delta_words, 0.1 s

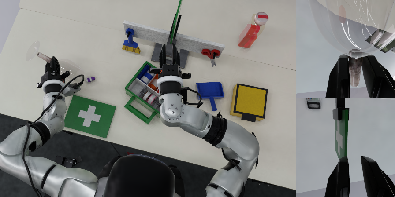R 52 663 307, 0 12 99, -100 0 0, 14. L -301 832 341, -23 27 94, -78 53 -34, 14. Camera 940, 0 97 26, 100 0 0

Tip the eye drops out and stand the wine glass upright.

R right 0 tipaway 0 open 1 L left 6 up 14 away 6 tipaway 2 ccw 1 tipleft 1 close 14
